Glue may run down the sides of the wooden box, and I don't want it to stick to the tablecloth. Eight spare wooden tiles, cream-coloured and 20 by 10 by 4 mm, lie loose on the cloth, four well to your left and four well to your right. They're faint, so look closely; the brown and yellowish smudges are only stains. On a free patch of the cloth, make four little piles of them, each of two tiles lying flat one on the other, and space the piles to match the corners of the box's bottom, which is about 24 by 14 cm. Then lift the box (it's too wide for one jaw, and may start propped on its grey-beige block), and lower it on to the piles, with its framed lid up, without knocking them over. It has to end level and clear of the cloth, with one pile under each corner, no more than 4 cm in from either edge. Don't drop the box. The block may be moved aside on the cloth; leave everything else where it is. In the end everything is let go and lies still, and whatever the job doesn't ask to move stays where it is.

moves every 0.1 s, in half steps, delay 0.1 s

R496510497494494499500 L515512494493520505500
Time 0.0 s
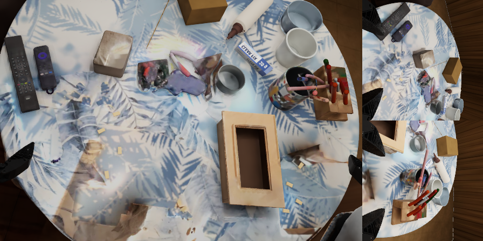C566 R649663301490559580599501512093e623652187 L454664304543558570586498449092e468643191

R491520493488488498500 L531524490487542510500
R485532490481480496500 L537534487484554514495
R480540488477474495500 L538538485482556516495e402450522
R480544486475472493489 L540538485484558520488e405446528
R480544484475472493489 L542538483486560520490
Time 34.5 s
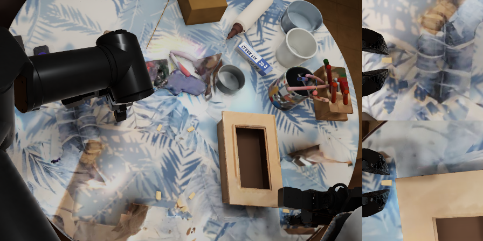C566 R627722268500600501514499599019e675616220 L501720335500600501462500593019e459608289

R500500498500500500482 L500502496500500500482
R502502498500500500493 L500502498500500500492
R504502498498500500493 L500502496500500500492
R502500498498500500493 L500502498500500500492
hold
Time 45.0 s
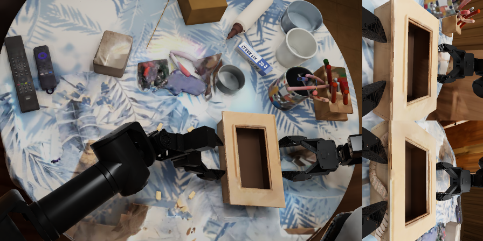C566 R611707303413550500500499600070e661631234 L578708302586550502503499400070e462649244

R502504498 L504496500
L504496500
L504498500
hold
hold
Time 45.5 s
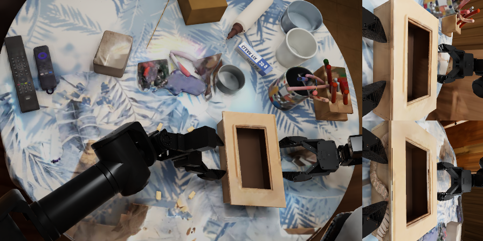C566 R612707302413550500500500600070e661631234 L578708302587550502503499400070e462649244

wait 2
R498496500 L500496500
R500494500 L500490500
R502490500 L500488500
R502490502 L500490502
R500488502 L498488502
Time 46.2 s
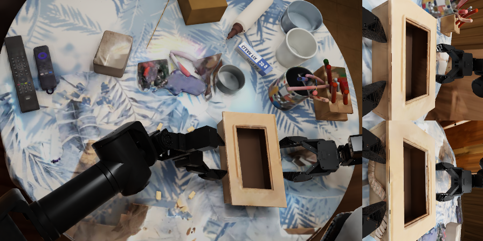C566 R611707302413550500499500600070e662631233 L579707302587550502503500400070e462649244

R500486502 L498486502
R500480502 L498480502
R500474504 L500476500
R500472504 L500472502
R499472504 L500474502
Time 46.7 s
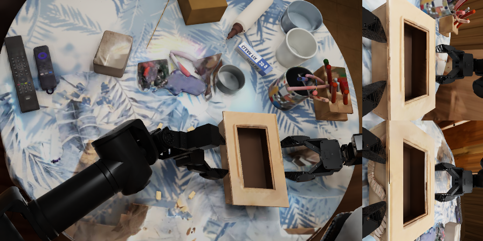C566 R612703302414550499500501600070e664629231 L578703302586550502503499400070e461648244

R499480504 L498484502
R499488504 L500490502
R499492504 L500494502
R499492504 L500494502
R499492504 L500494502
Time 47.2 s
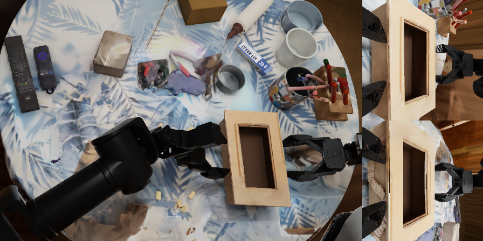C566 R612701302414550499500501600070e666627230 L578701302586550502503499400070e460648244

R499496504 L500494502
hold
hold
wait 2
R492496501 L492496499
R484494500 L484494500
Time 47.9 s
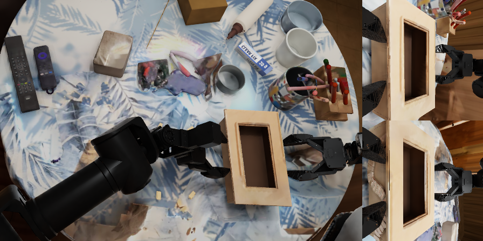C566 R611701302413550500500500600070e666627230 L578700302587550502503500400070e459647244

R469490498 L470492500
R461490495 L461492497
R447492495 L447492497
R439494494 L437492496500502502500
R431496493500500500500 L429496497
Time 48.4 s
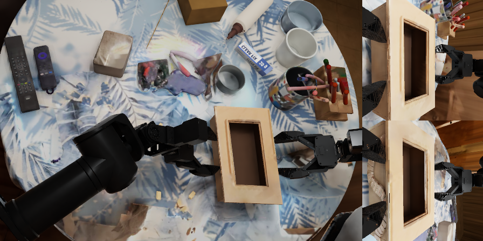C566 R600698303413550500500500600070e667626229 L567698303586551502503500400070e452643242

R429498493 L429498497
R429500493500500502500 L429502495502502502500
R427502493e485520494 L427504497e466476474
R425502493500502502500e483524494 L425504497e470476473
R423498498 L425506499
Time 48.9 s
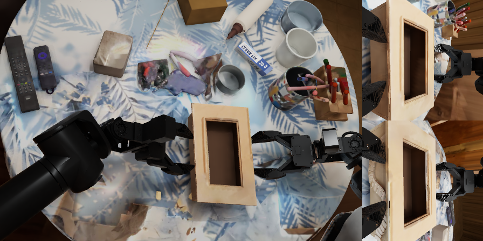C566 R585698302413550502502499600070e665628229 L551697303586551502501501400070e443636239

R425498495 L425506497500502502500
R425500495 L425508497
R431504495 L431512497
R437506498 L437516496
R453510498 L453518496
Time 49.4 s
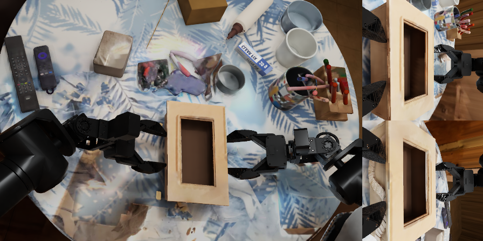C566 R568699302413549503503499600070e661633230 L534697303586551501500502400070e436629236

R464510499e480520501 L463520497e499500488
R476512499e483518496 L477516497e503506490
R482510498 L484514498
R492506497 L492508497
R496502497 L496504497
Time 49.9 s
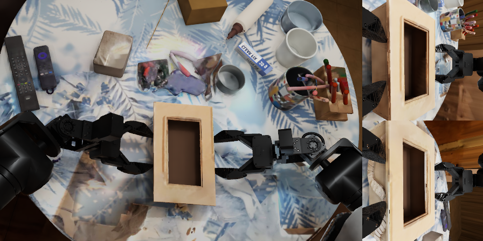C566 R561701302413549503502499600070e657636231 L527700303586552501500502400070e435628234

R498502498 L500502496
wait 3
R498506498 L500506498
R500510498 L500510498
R500512498 L500512498
R500512500 L502510500
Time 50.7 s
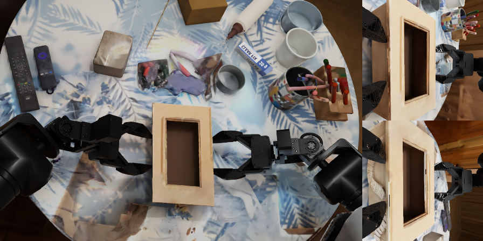C566 R560702302413549502502499600070e656637231 L527702303586552501501501400070e435629234

R500510500 L502510500
R500508498 L502508500
R500508498 L500508498
R500508498 L500508500
R506512497 L496512499
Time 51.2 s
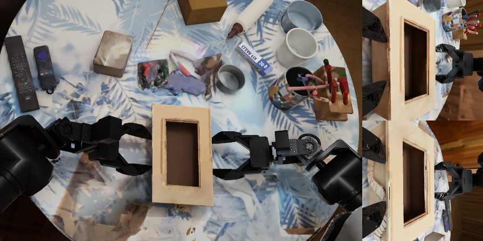C566 R560704302413549503502499600070e655638231 L527703303586551501500502400070e436630234

R510514497 L492514499
R510514497 L492512499
R508512497 L494510499
R505510495 L496508499
R505508495 L496508499
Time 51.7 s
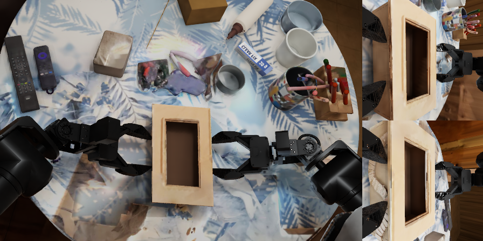C566 R561705302412548503502498600070e655638231 L527704303586551501500502400070e437631234

R505508495 L496506499
R505508495 L496506500
R505508495 L496506500
R504506498 L498504500
R504504500
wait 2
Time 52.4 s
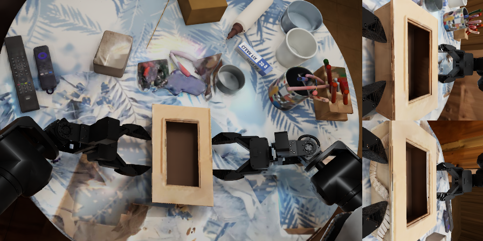C566 R561706302413549502502499600070e655638231 L526705303586552501500502400070e437630234

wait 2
R522498499 L478498501
R542496501 L456496500
R569480503 L430484501
R579464504 L417468500
R565460506 L428466501
R543464505 L446474501
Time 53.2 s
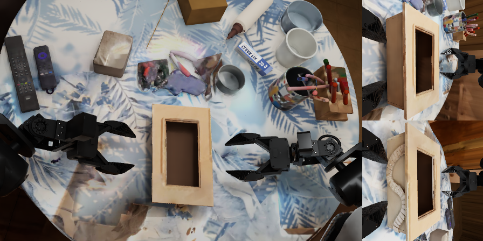C566 R575702301413549502502500600070e660634228 L514700303586551501500502400070e432625233

R516478502 L473486497e493488493
R506490503 L490496499e499500492
R496494502
R496494502
R496494502
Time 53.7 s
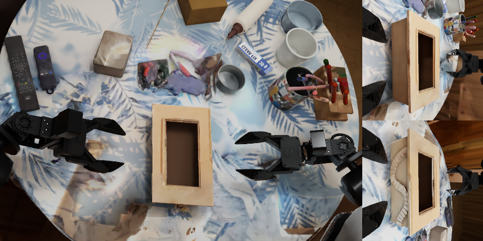C566 R579699301413549502502499600070e663631227 L509698303586551501500502400070e430621232

R496494502
R498496502
hold
hold
hold
hold
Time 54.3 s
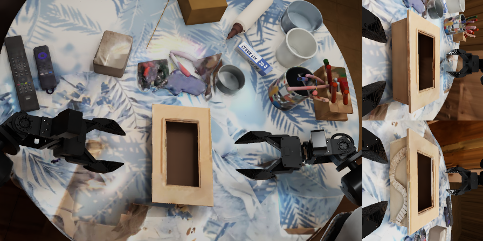C566 R579698302413549502502499600070e663631227 L509698303586551501500502400070e430621232

hold
hold
hold
hold
hold
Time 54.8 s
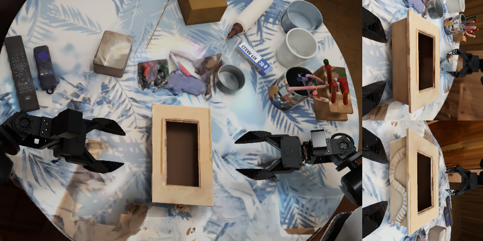C566 R579698302413549502502499600070e663631227 L509698303586551501500502400070e430621232

hold
hold
hold
hold
hold
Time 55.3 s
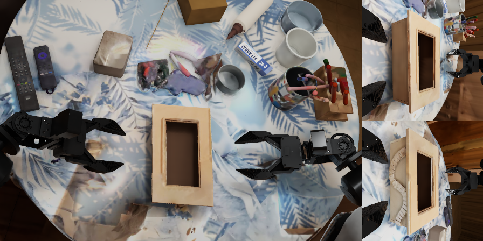C566 R579698302413549502502499600070e663631227 L509698303586551501500502400070e430621232

done
